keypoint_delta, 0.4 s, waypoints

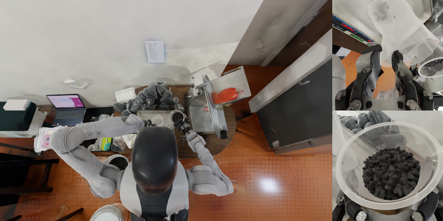R 109 993 405, -48 22 85, 78 -33 53, 110. L -101 975 334, 34 90 26, 55 -42 72, 16. Camera 1250, 1 90 43, 100 -2 0

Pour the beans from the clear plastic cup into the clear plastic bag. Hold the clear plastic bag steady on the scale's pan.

R544568413539474536499553475 L499500500493506487511493510
